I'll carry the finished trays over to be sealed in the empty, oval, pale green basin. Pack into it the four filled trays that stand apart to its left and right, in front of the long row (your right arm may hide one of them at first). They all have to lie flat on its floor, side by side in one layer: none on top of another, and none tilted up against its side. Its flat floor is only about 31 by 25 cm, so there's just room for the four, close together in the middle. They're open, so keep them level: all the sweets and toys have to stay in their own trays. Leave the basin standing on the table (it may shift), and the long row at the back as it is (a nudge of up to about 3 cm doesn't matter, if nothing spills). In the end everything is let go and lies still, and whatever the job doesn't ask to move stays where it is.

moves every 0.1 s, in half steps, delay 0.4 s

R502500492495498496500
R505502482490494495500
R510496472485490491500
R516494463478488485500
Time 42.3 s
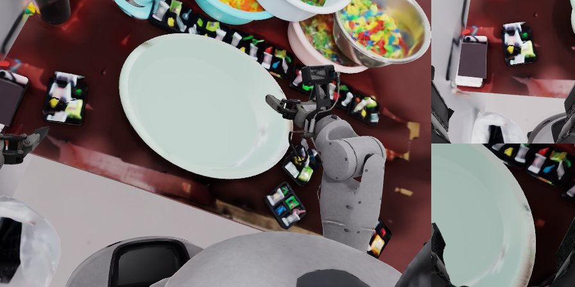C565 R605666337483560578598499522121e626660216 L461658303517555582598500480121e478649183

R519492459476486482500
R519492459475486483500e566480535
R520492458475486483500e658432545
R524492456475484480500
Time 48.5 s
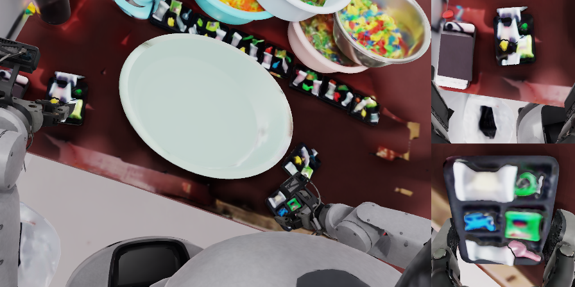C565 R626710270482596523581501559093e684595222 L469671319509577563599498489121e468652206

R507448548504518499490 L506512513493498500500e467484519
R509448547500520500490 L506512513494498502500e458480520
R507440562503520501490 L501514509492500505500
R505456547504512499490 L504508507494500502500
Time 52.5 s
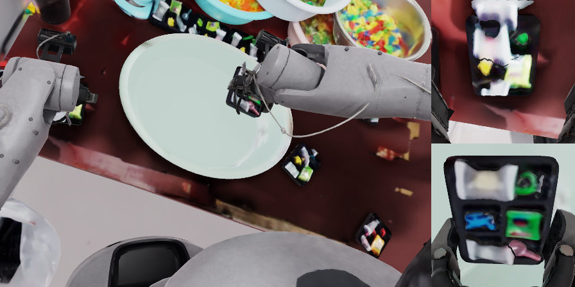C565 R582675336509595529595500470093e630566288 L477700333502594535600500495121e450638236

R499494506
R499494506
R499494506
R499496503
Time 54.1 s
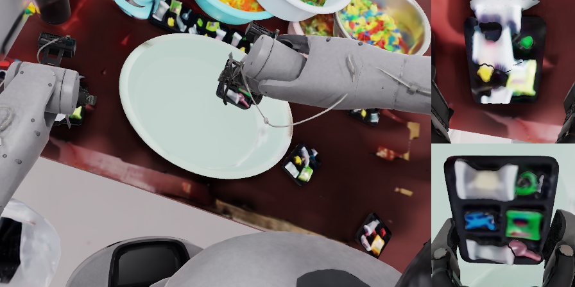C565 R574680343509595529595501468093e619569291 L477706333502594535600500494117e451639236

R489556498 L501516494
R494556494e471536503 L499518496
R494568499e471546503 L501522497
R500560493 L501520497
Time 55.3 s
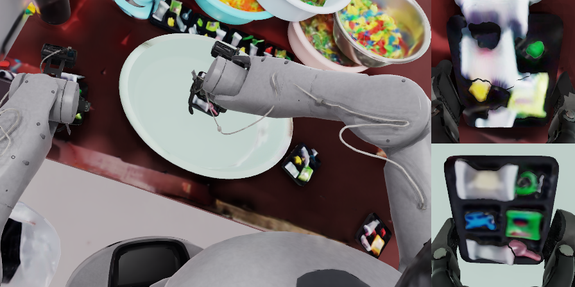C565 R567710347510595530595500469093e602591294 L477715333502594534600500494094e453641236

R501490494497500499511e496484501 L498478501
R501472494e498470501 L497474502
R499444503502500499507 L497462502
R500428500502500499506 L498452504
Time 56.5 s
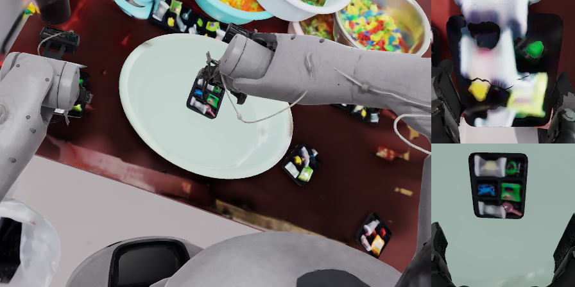C565 R569680345510595529595499469119e609568291 L478694332504594533599500489094e447636238

R544496476498506501500e515470483 L516474506500506500490
R557498470499506498500 L525472505500506500490
R569502462497510499500 L533464510502506499490e492474524
R548500471498508501500 L526474507e485470522
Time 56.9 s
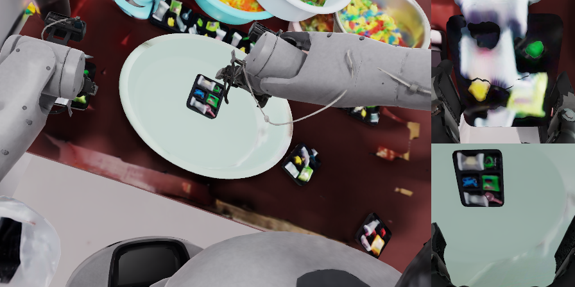C565 R579675339510596528593501464120e617559287 L481685333504594534599500487094e445631241

R546500472498506501500 L522480507502504503490
R555500467498506501500 L530482506501506502490
R569502462498508501500 L543478508502508499490
R549500473498508501500 L532484508e496476524
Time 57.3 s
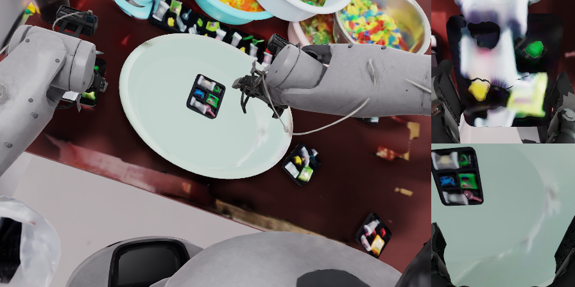C565 R590675332511596526592500460120e624554284 L487679334506594533599500483094e445629245

R548500471498508501500 L533490507500504500490e496472527
R555500467498508501500 L532492508499506503490
R567502461497508502500 L543492510
R546500472498506501500 L533494507
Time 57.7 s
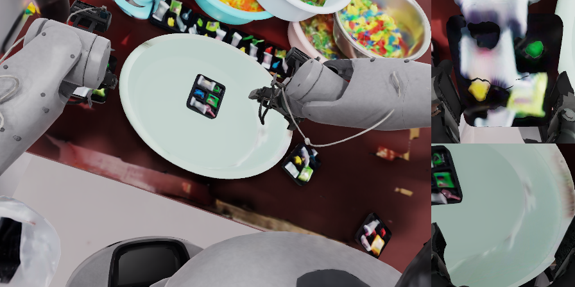C565 R600675327512596525590500456120e631552281 L493677335508594533598499480094e445626249

R546500472498508501500 L533496507500504500490e505482523
R555500467498508501500 L536498508e506476527
R567502461498510501500 L540498510501506502490
R545502470498506501500 L532498508
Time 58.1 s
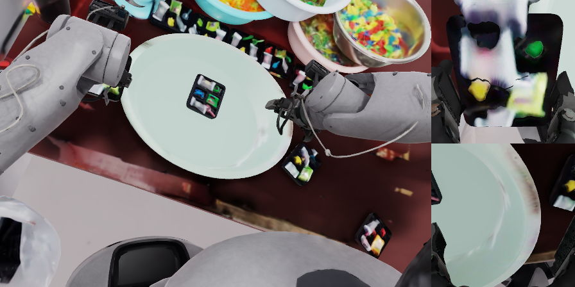C565 R611675321513596523588500452120e638550276 L500675336508594533597500477094e447623254

R545502473498506501500 L533500507
R553500468498508501500e548502464 L537500509500502500490e515484526
R566502459497510502500e556502454 L546500508500504500490e517480530
R544502472498508504500 L528496510
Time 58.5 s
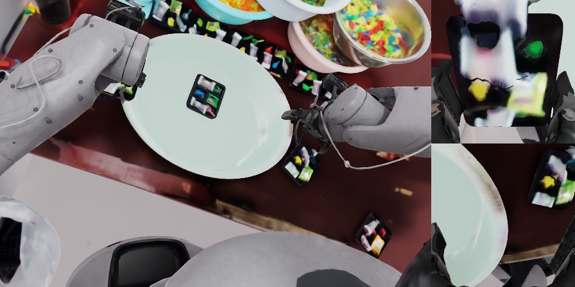C565 R621676315513597522585500447120e646549271 L507675337509594533597500474094e449621258

R544508472498508501500 L533498507500504500490
R550516467498508501500 L542500509500504500490
R562522459497512502500 L552500509
R538542475497512502500 L547498510500504500490e525482527
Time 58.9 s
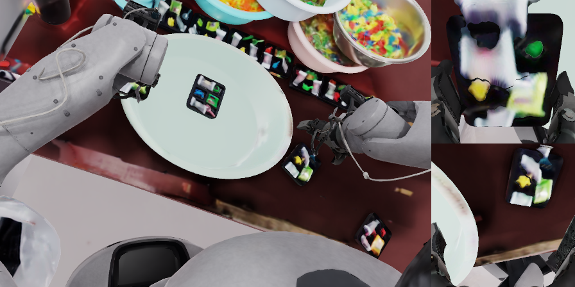C565 R632676309513597520582500443120e654549265 L514675339509594533596500473094e453619263

R514562488498510501500 L544498509e522478526
R502572492497508502500 L535498510503504501490
R500562488494508502500 L530498506
R500550493496506501500 L522500505
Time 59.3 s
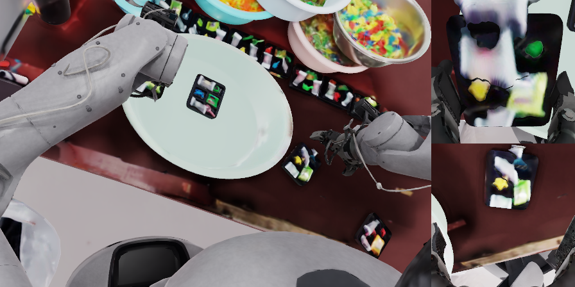C565 R641680304514597519579501438120e658551262 L523676340511594532596499470094e458619266

R498540494498504501500 L518500505500502500490
R502534492497504499500 L517500503e509480513
R500530493 L514498503e505478516
R499524496498504501500e507524507 L508496505
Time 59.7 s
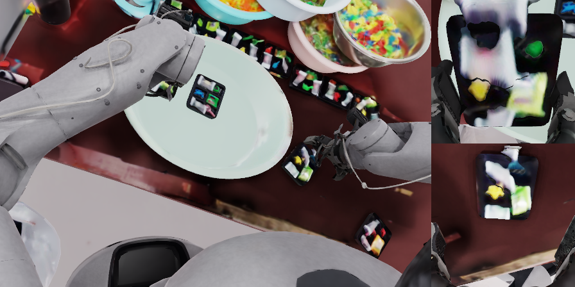C565 R641691304514598517576501434120e660559267 L529675342511594533595500469094e462616270

R501520494e508520502 L508498505
R501518494 L507500503
R501518494 L507500503500502500490
R499518496497502499500 L507500503e503486508
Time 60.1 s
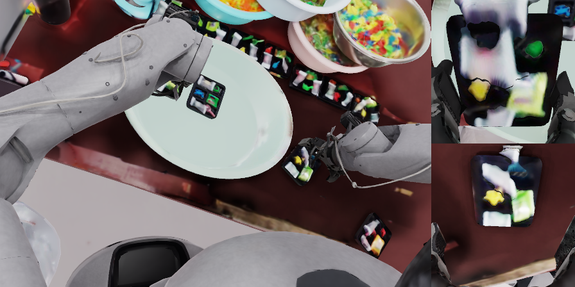C565 R641696303514598516574501433120e660563270 L532675342511594532595500468094e463614272

R502518496 L508500502e504484509
R502512496 L502498503
R501506494
R499504496
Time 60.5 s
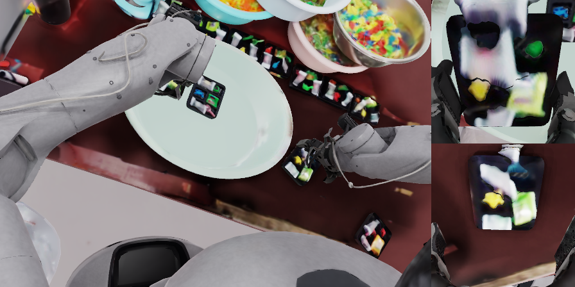C565 R641699303514598516573501432120e660566271 L533675342512594532594499467094e464614272

R499504496
R499504496
R499504496
hold
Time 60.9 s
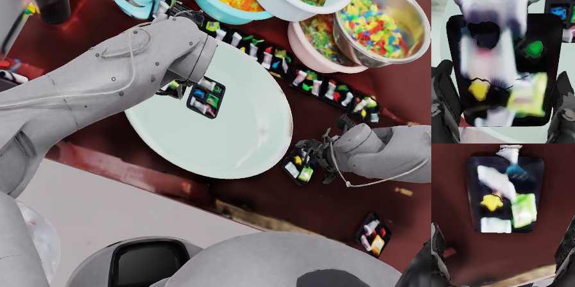C565 R641700303514598515573500431120e660567272 L534675343511594532594500467094e464612273

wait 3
R500512500 L507516496
R499526498500502500500 L512532492
R498534497 L516558487
R498536494 L515572486
R499530496 L513568484
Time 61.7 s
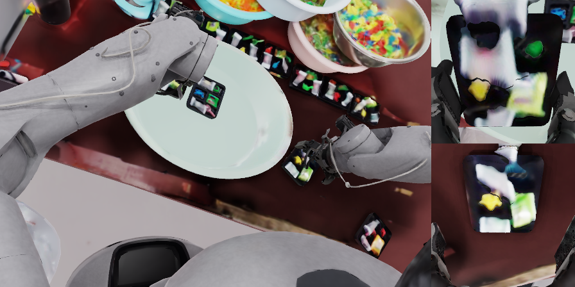C565 R641702303514598515573500431120e660569273 L535677343512594533594500467094e465614273

R501526497500502500494 L510568489
R500524500500502500494 L507572493
R501524497 L505576492
R501526497 L505570492
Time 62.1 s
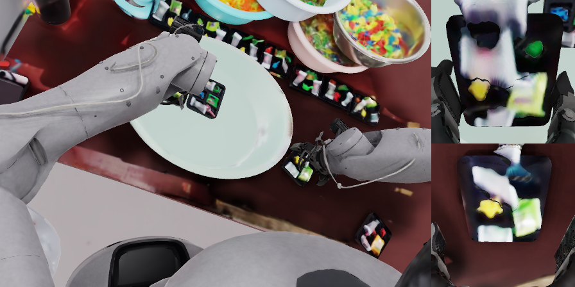C565 R641708302514598515572500431119e659573275 L537689341512594533595500467094e469619272

R502526499 L503566493
R502516499500500500488 L501558494
R502506499500500500488 L501548494
R500500500500500500468 L504536495
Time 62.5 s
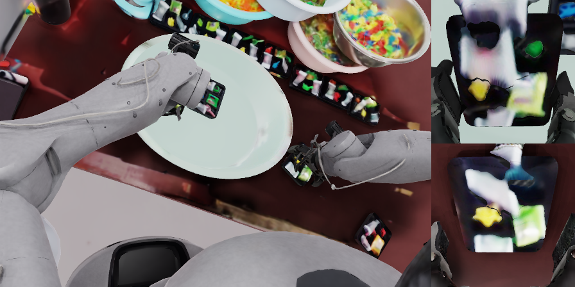C565 R641713302514598515572500430114e658577277 L539702341512594533594500467094e472624270

R501500502500500500475 L507530493e518520488
R501500502500500500484 L506520494e515518490
R501500502500500500486 L506514494
R500488500500500500486 L502506499500500500514
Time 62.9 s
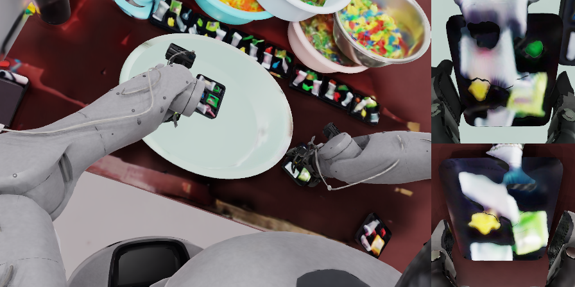C565 R641714302514598515571500430095e658579277 L539710340511594533595500467094e476627268

R500476500500500500486 L502502499500500500507
R499452503 L502486499500500500506
R499434503e528456463 L502472499
R497408507501494502490e533436445 L499454503
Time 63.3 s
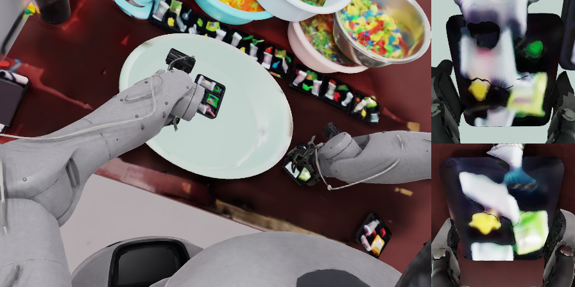C565 R641714302514598515571500430093e658577277 L540713339511594532594500467095e477629267

R495390508501488502490 L498444504
R481382515504484502490 L496422505502500499510
R468382516506482501490 L496404505502500499510
R439402523504480499490 L482394509502500499513
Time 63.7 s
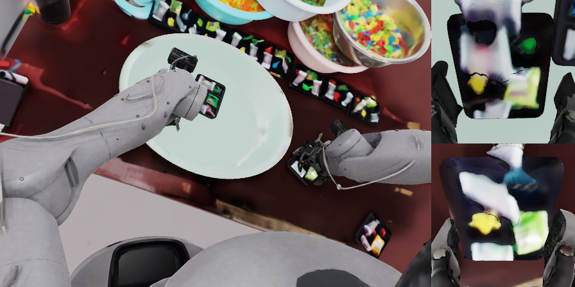C565 R641702300515598513573498432093e661569271 L540709339511594532594500467101e476628268

R418420528504478499490 L473394510502502499508
R412452526503480501490 L459416515502500499508
R421476521500484500490 L452436515502500499505e462476496
R426492515500488500490 L447450511
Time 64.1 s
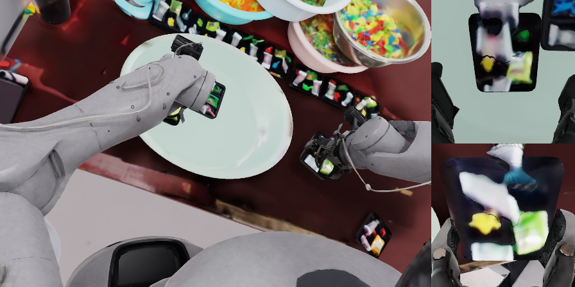C565 R635681303513598516581499441093e661556264 L539692339511594532594500467113e470622270

R456496510500492500490 L468468509
R455500508499492498490 L461478509
R441502512499492498490e446494535 L446484509
R426500515500490500490e435494540 L429480516
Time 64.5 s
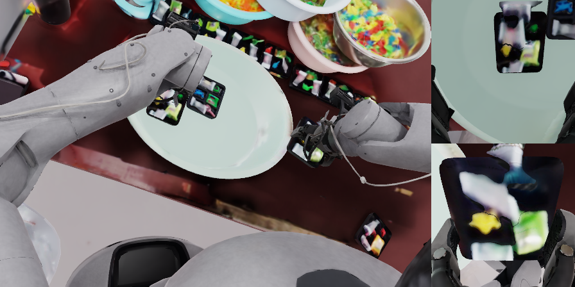C565 R618675307510598518587501450093e654551267 L530678341511594532594500467120e463616270

R454500511500492500490 L456486510
R454502511500492500490 L455490508
R441502512499492498490 L445492507e468478488
R426500515499490498490 L427492512e460476483
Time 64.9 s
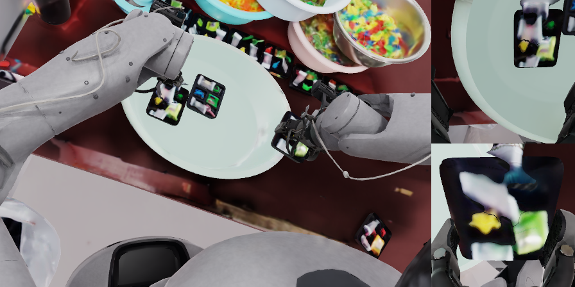C565 R607674309509598518589500454093e646551273 L521675343511594532594500467120e457614268

R452500510500494500490 L451496508
R453502512500494500490 L451498508
R444502513500494500490e444498517 L446496509
R437500513500492500490e439496516 L435494514
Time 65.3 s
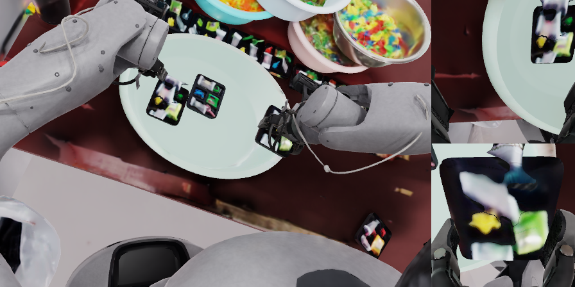C565 R596674312508598519591500459093e637551278 L511673345512594532594499466120e451611266

R452500510502492499490 L452494510
R462500508500494500490 L461494509
R469502504 L467496507
R473502506499496498490 L470496505
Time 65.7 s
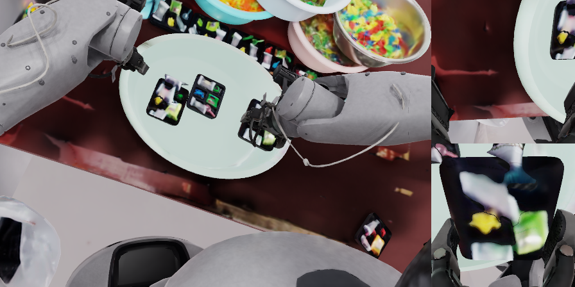C565 R586674315507598519593500463093e629552282 L501673346512594532594500466120e447609263

R478502503e467494500 L476496504
R482500502e468490499 L479496504
R488498503 L483496504
R489494509503498501490 L483496504
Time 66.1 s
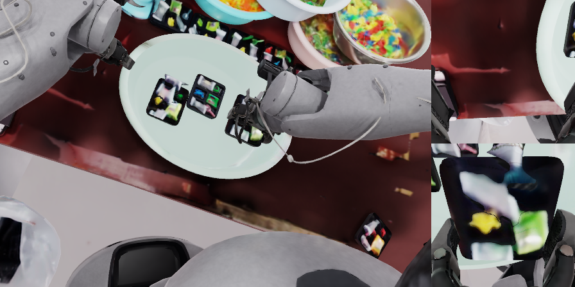C565 R579675316507598519594500466093e622552283 L495672348512594532594500466120e444608262

R488496508 L485496503
R487496506 L483498504e493486500
R486498504e476492496 L486498504e493486500
R493500500e481492496 L487498502
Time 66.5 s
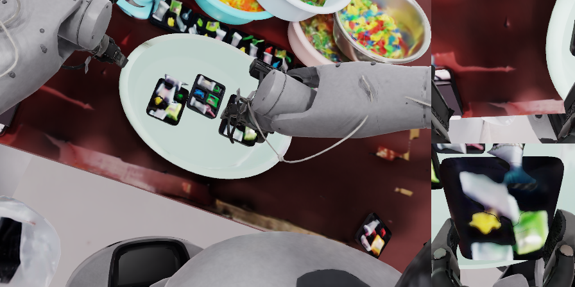C565 R576675316507598519595500467093e618552284 L492672348512594532594500466120e443607261

L493500500
R502494506
R501496504
R501496504
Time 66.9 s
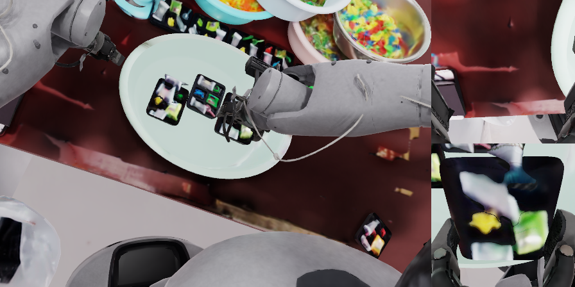C565 R574675316506598519595500468093e616552284 L490671349512594532594500467120e443606261

R501496502
hold
hold
hold
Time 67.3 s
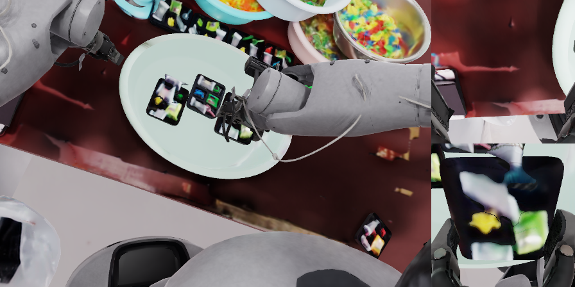C565 R574675317507598520595500468093e615551283 L490671349512594532594500467120e442606261

hold
R483512497
R467522493
R449538488
R442550485
R441554483
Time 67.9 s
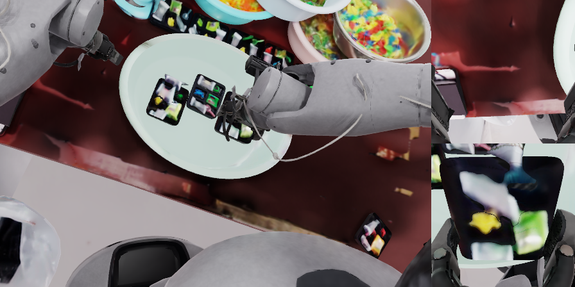C565 R572675317507598520594500467093e612553284 L490671349512594532594500467120e442606261

R458564487
R470574491
R480580492
R487556492
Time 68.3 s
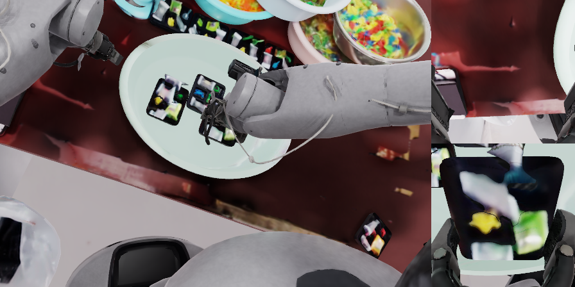C565 R563682316507598520594500467093e606559287 L490671349512594532594500467120e442606261

R493556493
R494568499
R498558494e499556513
R499548491e505548511
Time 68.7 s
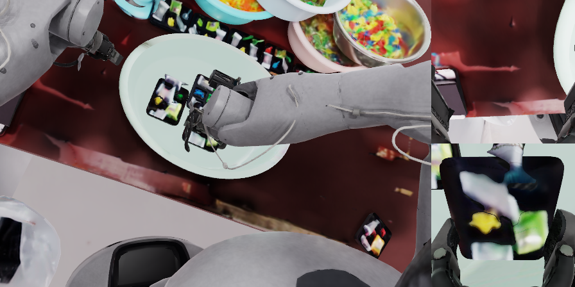C565 R559696315506598520595501468093e599570290 L490671349512594532594500467120e442606261

R497546495
R497544495
R495536496
R492526495
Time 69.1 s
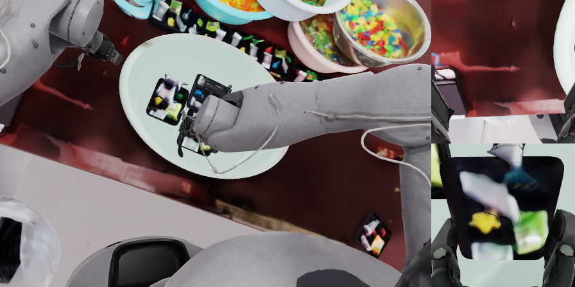C565 R558705315507598521595500468093e597578292 L490671349512594532594500467120e442606261

R495520496
R497512495497498499514e507518503
R498506497497498499512e509514503
R497488495498500501511
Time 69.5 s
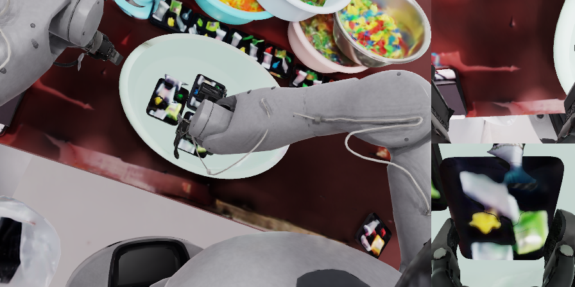C565 R558711316507598520595500468093e597583292 L490671349512594532594500467120e442606261

R499472496
R499446498500500500507
R499430503502500499506
R502406503503500501509
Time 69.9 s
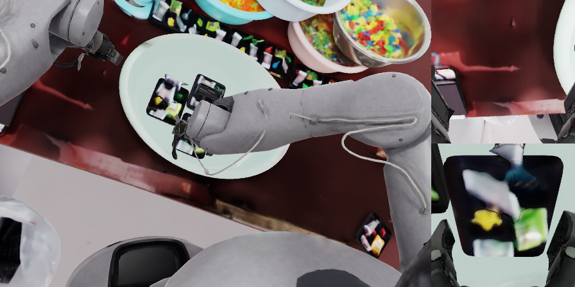C565 R557711315507598519595500468104e598583293 L490671349512594532594500467120e442606261

R508388502501500502506e543416486
R529384497501500502507e559410481
R547390491501500502505
R562424486
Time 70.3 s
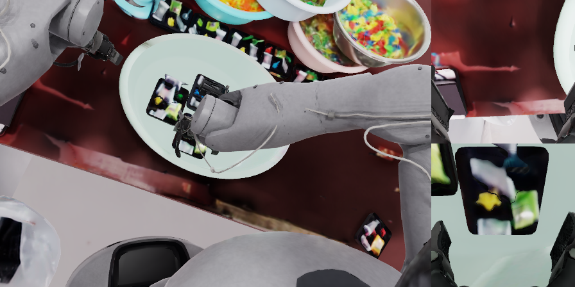C565 R557699314507598519595499468113e602574291 L490671349512594532594500467120e442606261

R565454486501504502500
R570472483500506500500
R546482489e527470480
R546492489e525476484
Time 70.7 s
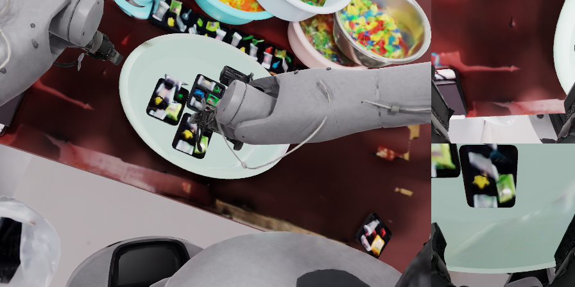C565 R565679312507598519595500469120e612559287 L490671349512594532594500467120e442606261

R561498484500502500500
R575500480500506500500
R551498486
R549498484
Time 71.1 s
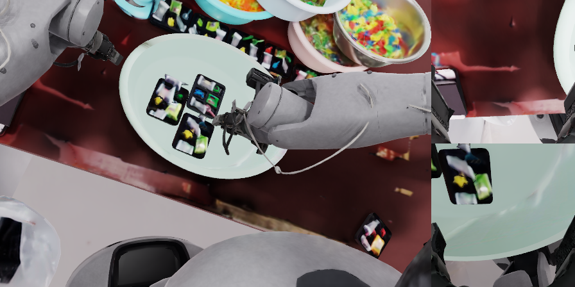C565 R578675309507598519594500466120e622552283 L490671349512594532594500467120e442606261

R559500485500502500500
R572502479
R548500485498504501500
R549500484
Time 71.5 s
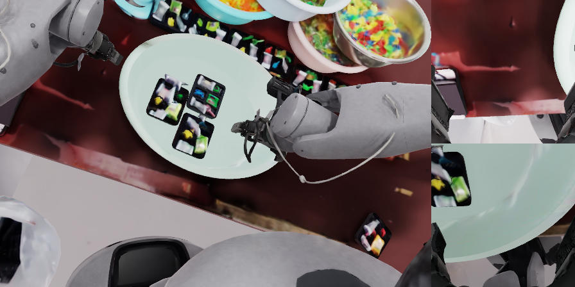C565 R590675306507598520593500464120e630550280 L490671349512594532594500467120e442606261

R561500484501504502500
R574500478500506500500
R548500485
R546500487e546504472
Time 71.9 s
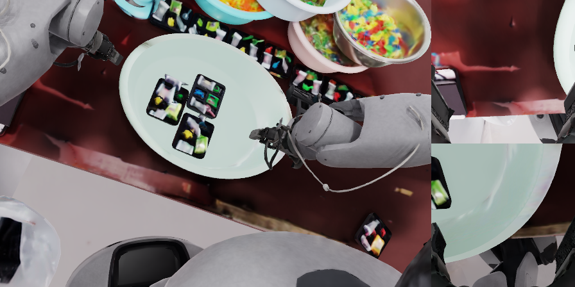C565 R599675303507598519593500463120e638549276 L490671349512594532594500467120e442606261

R558500483500504500500e554502462
R572502475498506501500
R549500484
R547502484499504503500
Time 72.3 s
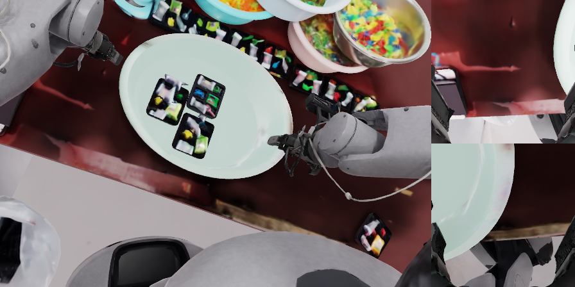C565 R611676300508598519592500462120e646548270 L490671349512594532594500467120e442606261

R556506480501504502500
R571508473500506500500
R547504481
R546506479500506500500
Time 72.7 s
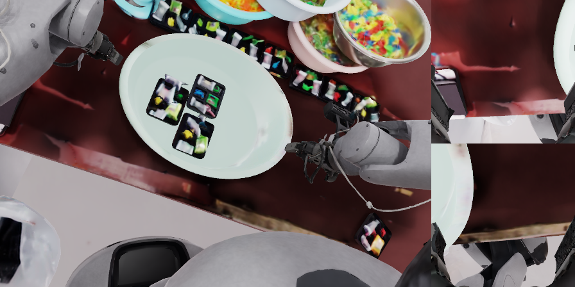C565 R622676297508598518591500460120e654547263 L490671349512594532594500467120e442606261

R555512474500506500500
R566516466497510499500
R545510478498506501500
R545510478500506500500
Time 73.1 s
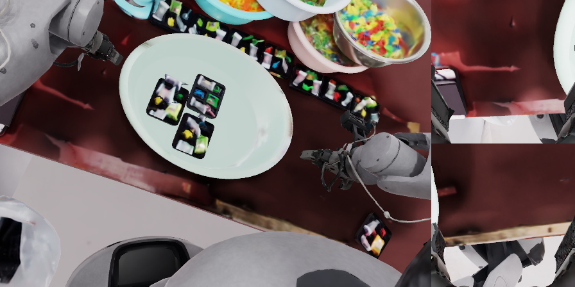C565 R633677293508598519590501457120e658546257 L490671349512594532594500467120e442606261

R555516471500508500500
R564522463499512498500
R544514476499508498500
R544514476500506500500
